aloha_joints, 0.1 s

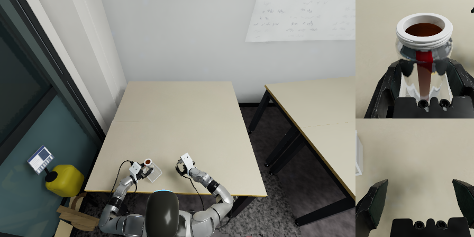R joints -45 -50 42 -11 74 39 -15, 363 -56 99, 69 50 -53, 58 -81 -2, 81. L joints -11 60 -15 -7 -55 10 -26, 338 148 118, 74 -64 -20, -65 -76 3, 52. Camera -123 -60 1066, 67 3 -74, 1 -100 -2
[-0.187, 1.038, -0.257, -0.120, -0.951, 0.181, -0.453, 0.64, -0.790, -0.873, 0.733, -0.188, 1.296, 0.675, -0.260, 0.99]

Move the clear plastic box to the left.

[-0.195, 1.034, -0.264, -0.126, -0.942, 0.183, -0.447, 0.14, -0.788, -0.876, 0.712, -0.195, 1.294, 0.668, -0.264, 1.00]
